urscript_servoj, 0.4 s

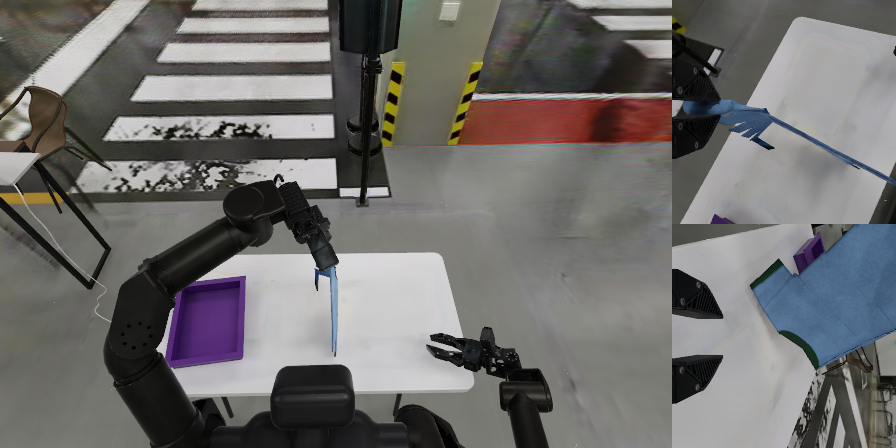R joints 34 -54 -25 -93 -42 -4 70, 346 -385 167, 46 80 -38, 85 -52 -9, 34. L joints 27 161 64 -82 40 -11 -76, 461 -25 588, 36 -18 -92, -36 88 -32, 12. Camera -105 -48 1313, 65 -2 -76, -2 -100 0
servoj([0.5954, -0.9393, -0.4446, -1.6163, -0.7261, -0.0649, 1.2137]) # right
rq_move(171) # right
servoj([0.4725, 2.8093, 1.1112, -1.4377, 0.6958, -0.1902, -1.3232]) # left
rq_move(226) # left

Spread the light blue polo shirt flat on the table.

servoj([0.6093, -1.1235, -0.4199, -2.0827, -0.9609, 0.6135, 0.7069]) # right
servoj([0.4585, 2.5910, 1.0150, -1.6666, 0.5856, -0.2146, -1.2206]) # left
rq_move(255) # left
